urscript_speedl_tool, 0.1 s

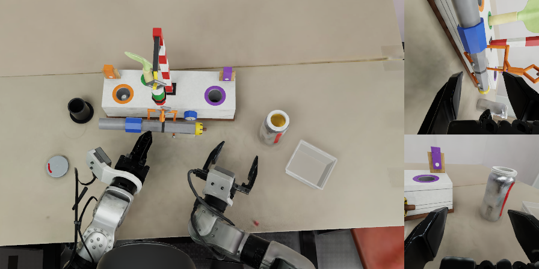R 76 847 216, 43 5 90, 90 -9 -43, 73. L -116 826 235, 28 39 88, 29 -90 31, 49. Camera 924, 0 96 29, 100 0 0

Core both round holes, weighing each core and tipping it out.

speedl(in_tool([-0.009, 0.034, 0.024, -0.30, 0.01, 0.10]), a=5) # right
rq_move(36) # right
speedl(in_tool([-0.017, -0.003, 0.032, 0.09, 0.04, -0.27]), a=5) # left
rq_move(108) # left
